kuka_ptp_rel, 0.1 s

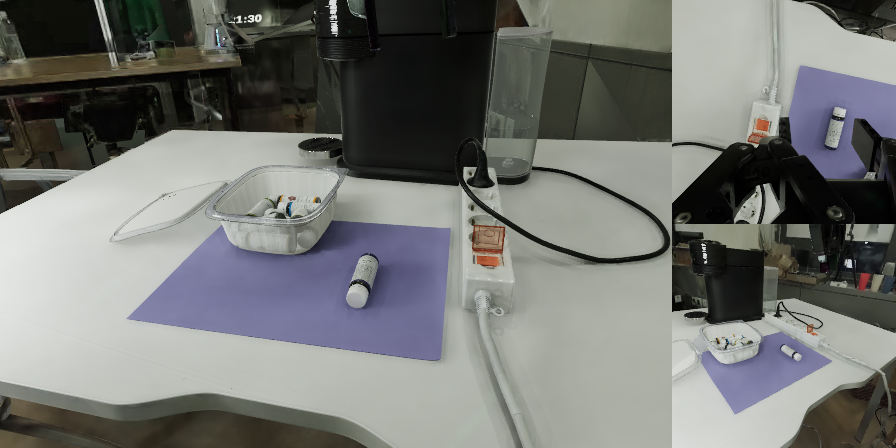R joints -7 -4 -10 -134 -13 124 -23, 440 -173 271, -14 -16 -98, -25 96 -12, 50. Camera 73 -233 301, 84 29 -45, 30 -95 -5

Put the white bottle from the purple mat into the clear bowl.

PTP_REL {A1 0.08, A2 1.30, A3 0.03, A4 -0.28, A5 0.90, A6 1.66, A7 0.21}
GRIP(49.7)
